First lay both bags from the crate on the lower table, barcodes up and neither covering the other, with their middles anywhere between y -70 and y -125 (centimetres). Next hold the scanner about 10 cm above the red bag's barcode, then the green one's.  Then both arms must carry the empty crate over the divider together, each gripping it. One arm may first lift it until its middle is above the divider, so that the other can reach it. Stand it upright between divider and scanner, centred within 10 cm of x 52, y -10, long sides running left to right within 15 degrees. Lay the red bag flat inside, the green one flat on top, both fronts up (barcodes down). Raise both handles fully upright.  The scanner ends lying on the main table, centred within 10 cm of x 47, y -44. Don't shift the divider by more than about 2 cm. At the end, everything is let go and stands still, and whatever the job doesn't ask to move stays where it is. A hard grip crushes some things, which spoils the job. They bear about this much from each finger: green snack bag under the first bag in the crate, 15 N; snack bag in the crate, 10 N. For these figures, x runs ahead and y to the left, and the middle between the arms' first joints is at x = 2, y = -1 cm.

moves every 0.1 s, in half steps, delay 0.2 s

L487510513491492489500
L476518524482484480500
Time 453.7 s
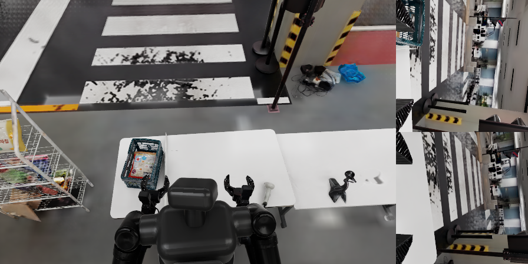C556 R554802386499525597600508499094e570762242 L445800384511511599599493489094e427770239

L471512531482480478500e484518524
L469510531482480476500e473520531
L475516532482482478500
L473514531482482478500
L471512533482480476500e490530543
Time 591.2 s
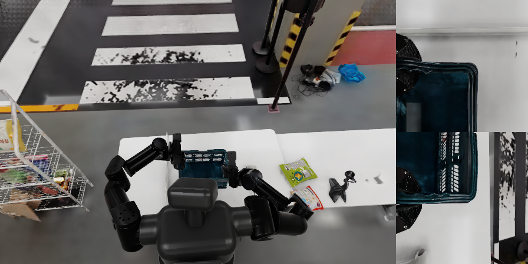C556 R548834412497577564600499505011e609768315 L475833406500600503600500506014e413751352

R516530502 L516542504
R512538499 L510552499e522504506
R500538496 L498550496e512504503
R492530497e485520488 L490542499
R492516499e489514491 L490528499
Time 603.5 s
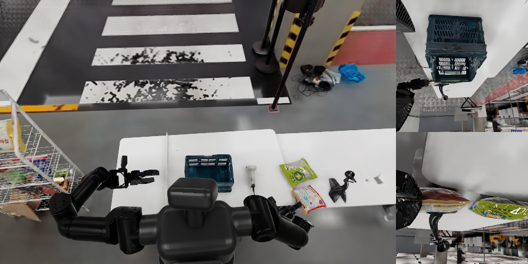C556 R663874365579535550529406518002e607772300 L445814384588542524542409501093e372739307

R506478505502500498507
R504478504
R504478504
R506476505
R506474505
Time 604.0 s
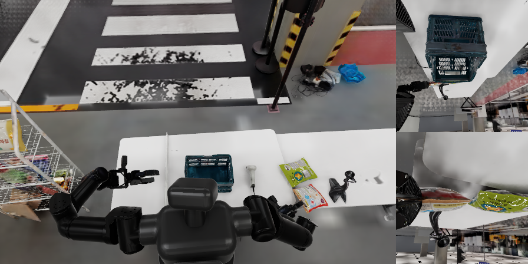C556 R663869366579534551529406518002e611769299 L445814384588542524542409501093e372739307

R506474505
R504484504
R502492504
R500496502
R502496502
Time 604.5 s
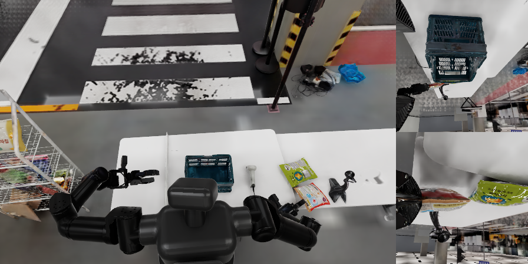C556 R664865366579534551529406518002e614766298 L445814384588542524542409501093e372739307

R502496502
R502496502
hold
hold
hold
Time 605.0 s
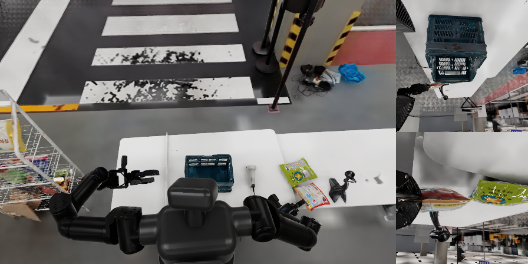C556 R664864366579534550529406518002e616762298 L445814384588542524542409501093e372739307

hold
R500478502
R498454502498502502500
R487428509495504508500
R470416515492508515500
R459406524490508519500
R455404528490508521500
R450404533492508521500
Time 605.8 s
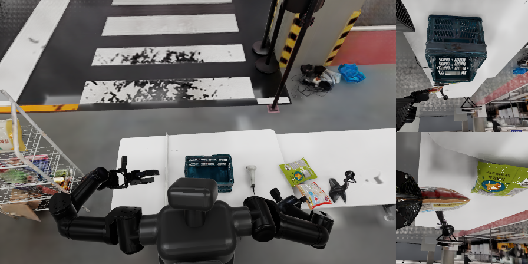C556 R659846368579546541541411522002e624747301 L445814384588542524542409501093e372739307

R446408535492510521500e523420532
R440412540494510523500e515434532
R437416546495512526500
R435416550493512525500
R433416552493512527500
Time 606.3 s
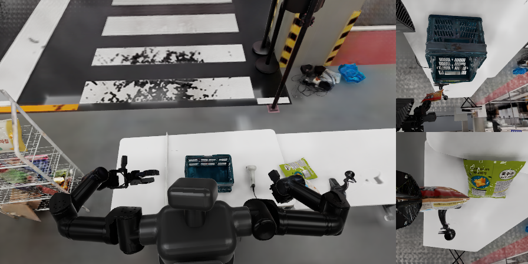C556 R646826374571564528560424523002e630728310 L445814384588542524542409501093e372739307

R432412558495512526500
R436414556498514524500
R437418552495516526500
R433424548495516528500
R431430547497516526500
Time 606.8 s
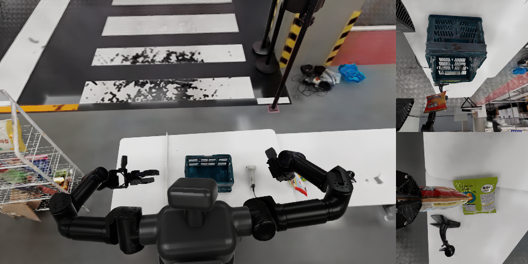C556 R626807384554583513581444519002e628711323 L445814384588542524542409501093e372739307

R426438541497516528500
R432452534500514524500
R441462528500512522500
R446472521498510520500
R446474521500512520500
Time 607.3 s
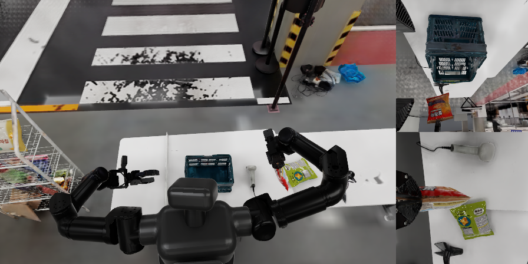C556 R607793393534594505594466509002e622697333 L445814384588542524542409501093e372739307

R438478518500512522500
R440480516500512522500
R438482516500512522500
R436486516500514522500
R436486514502512522500
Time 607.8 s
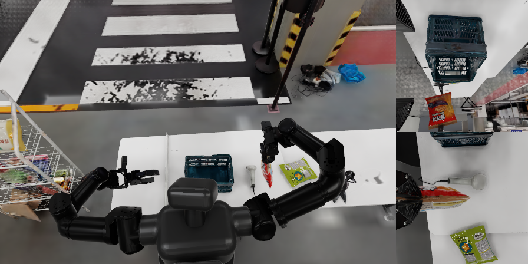C556 R591787396515599501599485500002e619693336 L445814384588542524542409501093e372739307

R436488514502512522500
R431490511502514524500e491486505
R433492511502512522500e491486507
R435494510502512520500
R429496509502514520500
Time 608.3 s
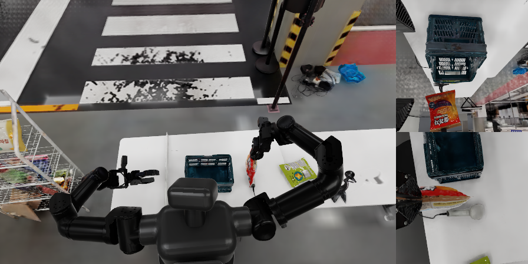C556 R574784400494600502599506489002e618691337 L445814384588542524542409501093e372739307

R427498507500512520500
R429502507502512520500
R429504509502514520500
R423504504502514522500e533600493
R448502501500508518500
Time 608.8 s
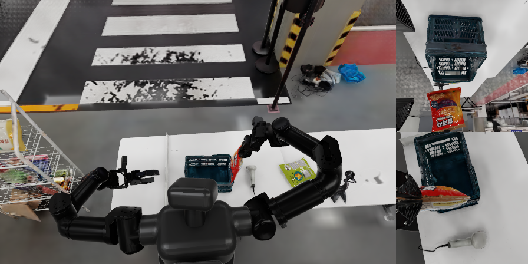C556 R556784403479597506595522478002e618695338 L445814384588542524542409501093e372739307

R448502501500508516500
R437506506502512518500
R429508503502512518500
R454508499501508512500
R460506500501506510500
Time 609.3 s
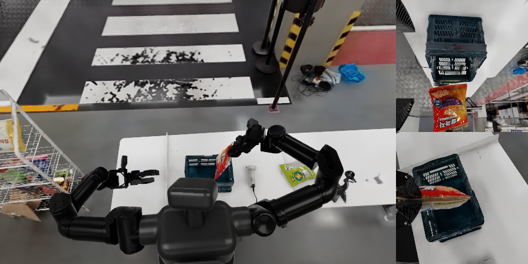C556 R541785404464593511587537469002e622708338 L445814384588542524542409501093e372739307

R462504502501508510500
R464504500501506510500
R470504501501506508500
R478504502501506506500
R480500500501504506500
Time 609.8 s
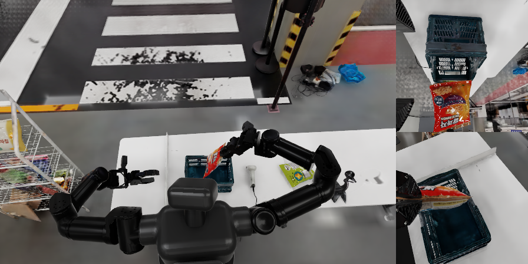C556 R532786404458589514582545465002e621710339 L445814384588542524542409501093e372739307

R484502500
R486502503502502504500
R484502502501504506500
R486502503500504504500
R490500501
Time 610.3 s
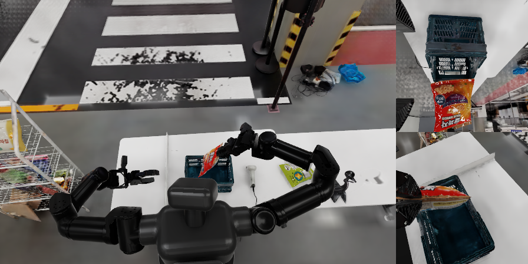C556 R528786405454587517579548463002e621711340 L445814384588542524543409501093e372739307

R496500502
hold
hold
hold
hold
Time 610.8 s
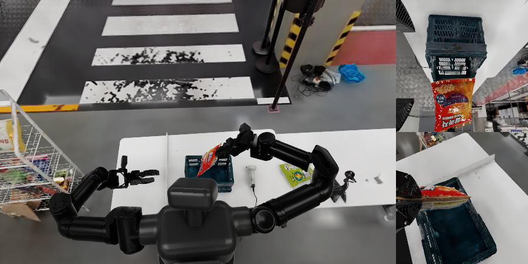C556 R527787405454587516579549462002e621713340 L445814384588542524543409501093e372739307

R500522498499504508500
R501546494498506516500
R507568493497504510500
R506574499
R500574502
R500574502498502502500
R498576500502498502500
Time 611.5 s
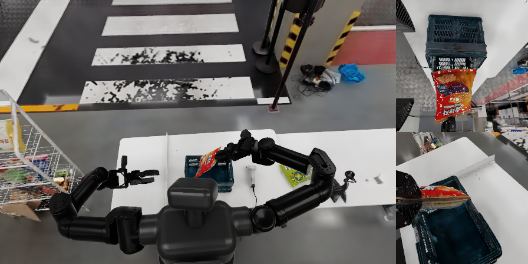C556 R526800405448583518574555461002e620717341 L445814384588542524543409501093e372739307

R496580500504492500500
R496552496502494500500e491526511
R494550495504492500500e491530509
R486560499510486503500
R488552495506488501500
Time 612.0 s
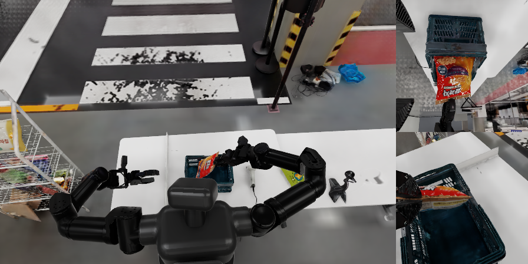C556 R525815406445582519575558467002e617722346 L445814384588542524543409501093e372739307

R493556493506490501500
R488564497512486503500
R495554491506490501500
R499540494502494500500
R498534500504494504500
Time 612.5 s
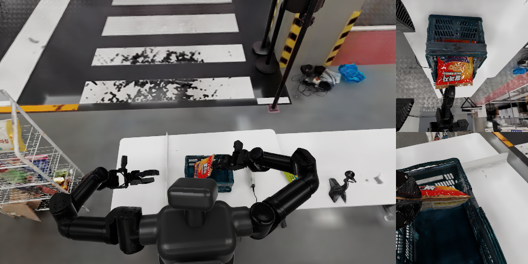C556 R521829405442579519576561480002e613728350 L445814384588542524543409501093e372739307

R500540496504492504500
R504540496504494502500
R500534498504494502500
R500528498504496502500
R502524498504496500500
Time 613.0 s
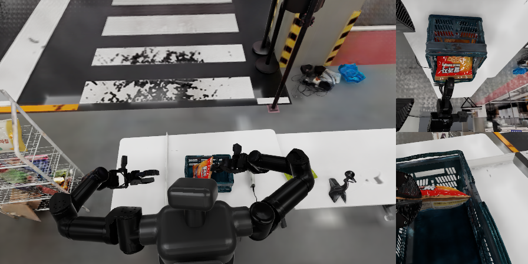C556 R520837405437575519575565488002e610731352 L445814384588542524543409501093e372739307

R502516498
R500512498
R500514500502498502500
R500518498
R502520498502496500500
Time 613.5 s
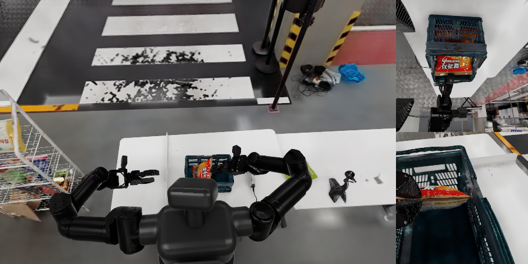C556 R520840406436574519574566490002e608733353 L445814384588542524543409501093e372739307

R500514498
R502508498
R502504498
hold
hold
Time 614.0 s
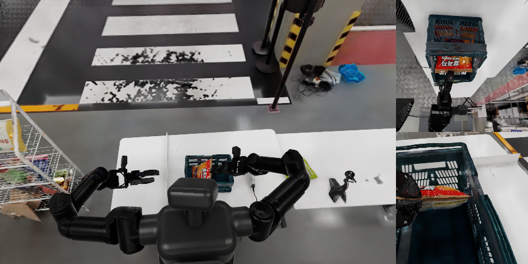C556 R521843406435574519574567492002e607735354 L445814384588542524543409501093e372739307

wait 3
R504504498501500488500
R510510499500500478500
R508508501501500474500
R510510501501500472500
R508510497501500472508
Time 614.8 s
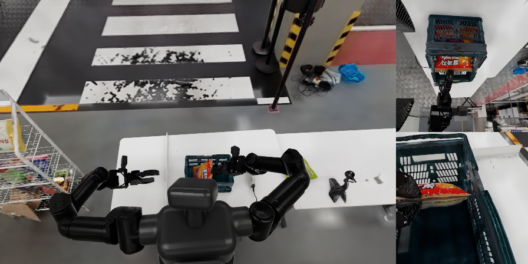C556 R523845406446582519582556492002e606734355 L445814384588542524543409501093e372739307

R510512497501500472500
R513512495500500476500
R513512495500500476500
R517520496499500492508
R516524498499498510500
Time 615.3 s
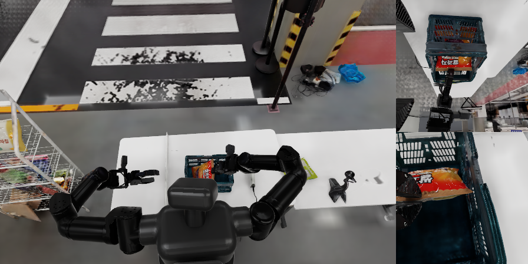C556 R525847406467592520593535492005e604733358 L445814384588542524543409501093e372739307

R528530499499500514500
R528530499499502514500
R518520500499502508500
R510508499
R498500500498500498514
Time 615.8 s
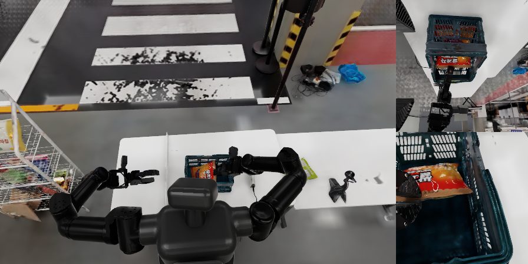C556 R528853406457588520589545493005e604734357 L445814384588542524543409501093e372739307

R494496499498500500511
R498480500500500500508
R508468499
R512446497502502500521
R512430497500502502521
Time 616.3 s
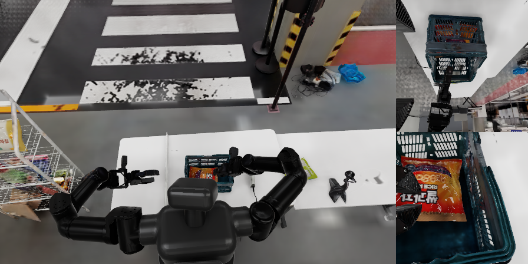C556 R529850405458589519589544493015e606732355 L445814384588542524543409501093e372739307

R510402497500500502516
R512386501502500500506
R504422504
R495470506
R498498498
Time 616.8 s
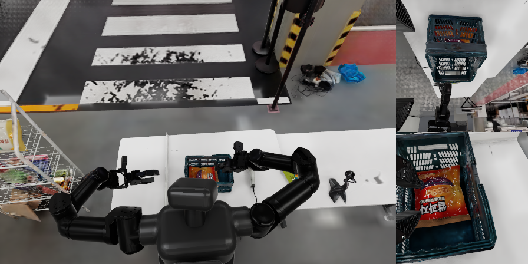C556 R532830404458588520589544493035e615724348 L445814384588542524543409501093e372739307

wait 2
R530492499509496493505
R560486498517492486505
R560486498517494486500
R557484496517494486500
R564482498520492482500
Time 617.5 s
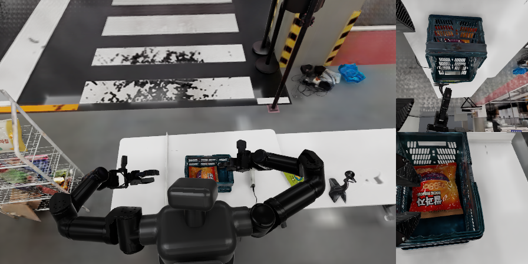C556 R541828404464589526593537500039e619722343 L445814384588542524543409501093e372739307

R559486498516494485500
R557486498516494485500
R566486499520492482500
R559488496516494485500
R557492494514494483500
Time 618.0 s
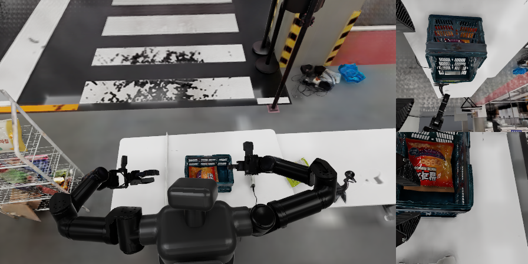C556 R559824404476588540597520513039e626721330 L445814384588542524543409501093e372739307

R567494497516492479500
R555498495512494483500
R555504493508496483500
R565506494508492479500
R557508494506494482500
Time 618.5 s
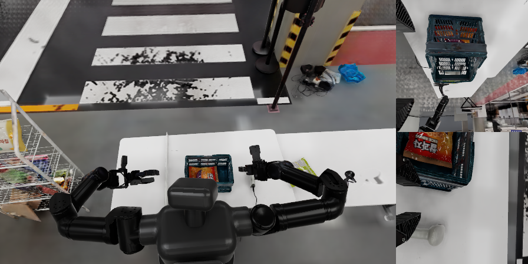C556 R572823403487587548598504519039e629721321 L445814384588542524543409501093e372739307

R553512493504496480500
R561518492505494474500
R553518489502496480500
R554524487500496480500
R563530490501496474500
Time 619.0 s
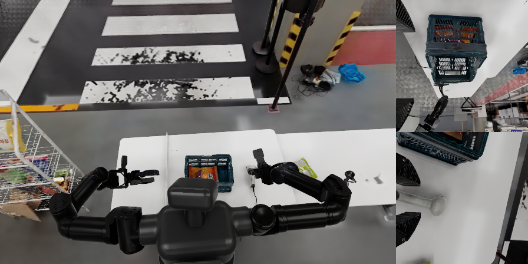C556 R587827401501586552596484525039e630721317 L445814384588542524543409501093e372739307

R554530487498496478500
R552532487496496478500
R561536490495496473500
R554536487494498475500
R553534489494498475500
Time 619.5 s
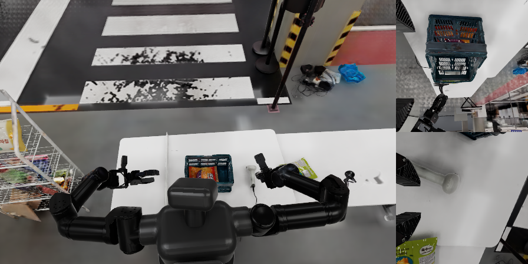C556 R602834400518584551589464529039e630722319 L445814384588542524543409501093e372739307

R559538488495496471500
R556534487496496476500
R554538485494496475500
R561538488495496471500
R553534489496496476500
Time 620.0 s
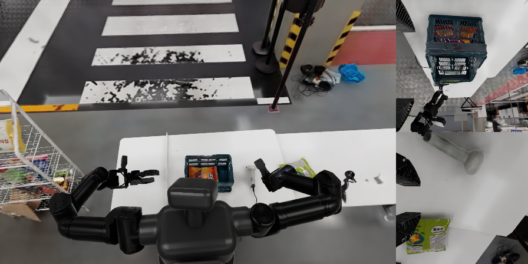C556 R617843397537579549576444533039e627725327 L445814384588542524543409501093e372739307

R556536485494496475500
R557536488494496475500e478514544
R553532489496498478500e478516542
R535518493497500486500
R525516494497498488500
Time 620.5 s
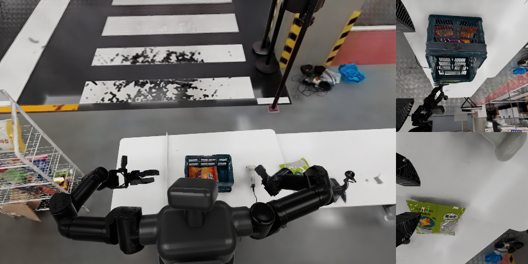C556 R629850395550572548563432537039e623728335 L445814384588542524543409501093e372739307

R527516495497498488500
R527516493497498488500
R523514494499500490500
R517512494499500492500
R517510494499498494500
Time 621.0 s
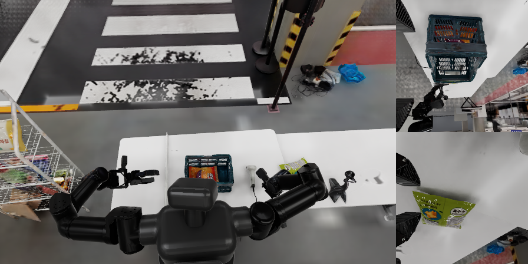C556 R635853394556568547556426539039e620731339 L445814384588542524543409501093e372739307

R517510496499498494500
R514510497499500494500
R512508497499500494500
R510506499
R506502499
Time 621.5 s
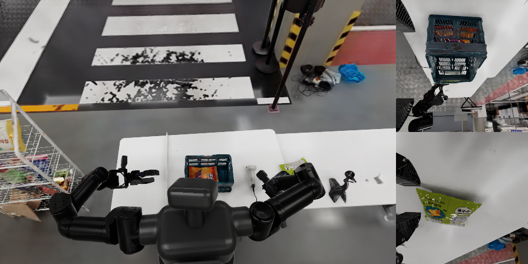C556 R638855393560565547551424540039e618733341 L445814384588542524543409501093e372739307

hold
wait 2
R511524511502500498500
R524548522504502496500
R529560527503502494500
R531560527503502494500
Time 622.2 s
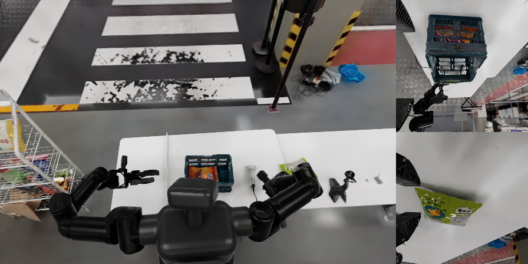C556 R640860396561564548550423539039e615737344 L445814384588542524543409501093e372739307

R528554525503500494500
R526544521502500496500
R521534516502502496500
R521522516
R517516516
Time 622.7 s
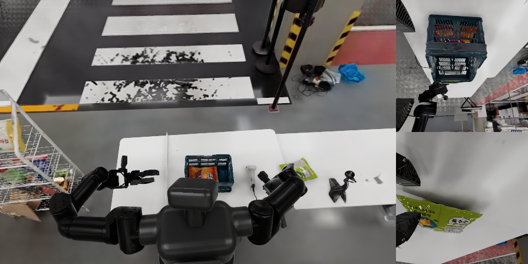C556 R647872402563560548548420537039e605750348 L445814384588542524543409501093e372739307

R519508514
R511506509
R509504507
R509504509
R511502509
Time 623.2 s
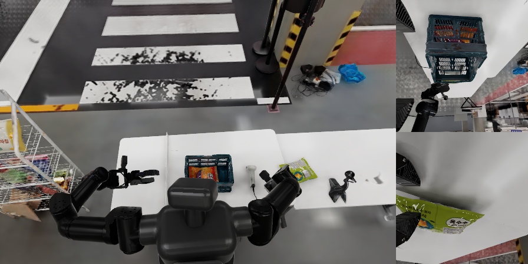C556 R650875405564560548548420537039e602755348 L445814384588542524543409501093e372739307

R511502511
R511502509
R505500507
hold
hold
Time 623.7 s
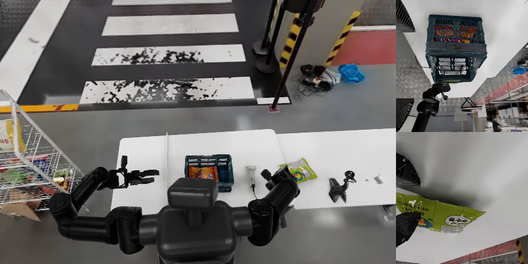C556 R653875406564560548547420536039e600756348 L445814384588542524543409501093e372739307

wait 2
R507502509
R517502516502500498500
R520500518
R521500516502500496500
R513490507505500494488
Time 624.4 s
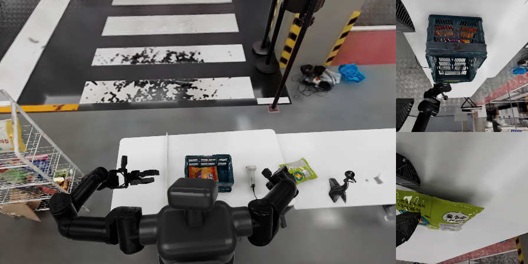C556 R656875409564559549547419536039e599758348 L445814384588542524543409501093e372739307

R504480500507500491488
R502476500505500492475
R502476502504500496481
R508472505504500496487
R508474505502500496495
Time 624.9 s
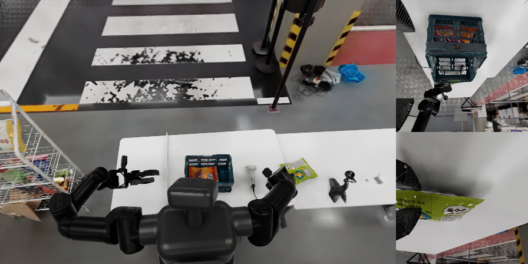C556 R657871411567553552542415532017e599758348 L445814384588542524543409501093e372739307

R504484504
R502494502
hold
hold
hold
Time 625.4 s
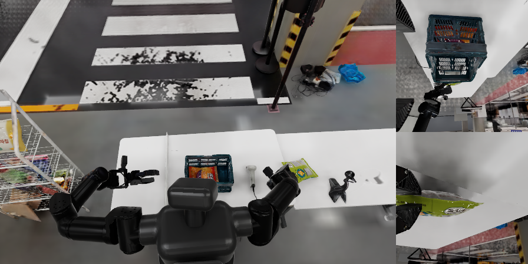C556 R658868411568551552541414531013e601755348 L445814384588542524543409501093e372739307

hold
hold
hold
R502498500500500500495
R500498500500500500495
R500500500500500500495
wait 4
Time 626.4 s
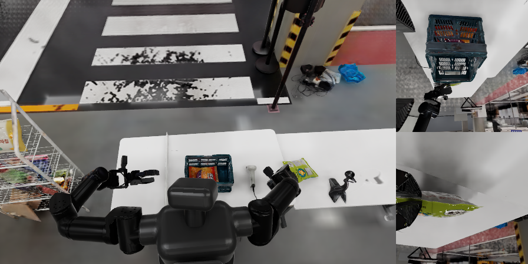C556 R658868411568551552541414531005e601755348 L445814384588542524543409501093e372739307

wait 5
R502494502500500500495
R504486504500500500495
R506482505
R508478505
R508480505
